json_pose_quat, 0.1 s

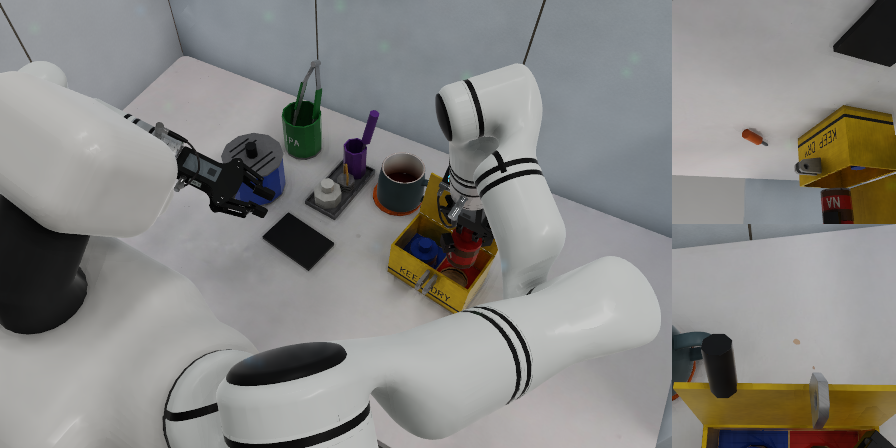R 447 -224 168, 30 -5 -95, -10 -100 2, 20. L 318 57 199, 24 -88 -41, 97 26 0, 27. Camera -61 -293 835, 51 30 -81, 51 -86 0
{"right": {"position": [0.447, -0.224, 0.168], "rotation": [0.016, 0.987, -0.047, 0.152], "gripper": 0.020}, "left": {"position": [0.318, 0.057, 0.199], "rotation": [0.433, 0.512, 0.665, -0.330], "gripper": 0.027}}

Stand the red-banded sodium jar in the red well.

{"right": {"position": [0.447, -0.223, 0.153], "rotation": [0.029, 0.986, -0.044, 0.156], "gripper": 0.000}, "left": {"gripper": 0.026}}
